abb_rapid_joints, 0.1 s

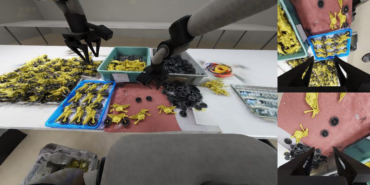R joints -131 23 -116 -96 41 -9 -55, 399 -20 103, 1 1 -100, 69 72 1, 55. L joints -105 74 -74 -105 14 10 -95, 416 255 243, 0 0 -100, -97 25 0, 59. Torso joints 440. Base. Camera 64 62 394, 70 -1 -72, -1 -100 1
T_ROB_R: MoveAbsJ [-130.9,22.8,-115.9,-96.2,41.1,-8.7,-55.1], vmax, fine, tool0;
T_ROB_R: g_MoveTo 55.4;
T_ROB_L: MoveAbsJ [-104.6,73.5,-74.1,-105.2,14.5,9.7,-95.0], vmax, fine, tool0;
T_ROB_L: g_MoveTo 59.5;
Set_torso [440.1];
Set_base [0.0,0.0,0.0];

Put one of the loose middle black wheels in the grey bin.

T_ROB_R: MoveAbsJ [-129.6,20.6,-116.1,-97.0,41.6,-6.2,-52.7], vmax, fine, tool0;
T_ROB_R: g_MoveTo 56.5;
T_ROB_L: g_MoveTo 60.4;
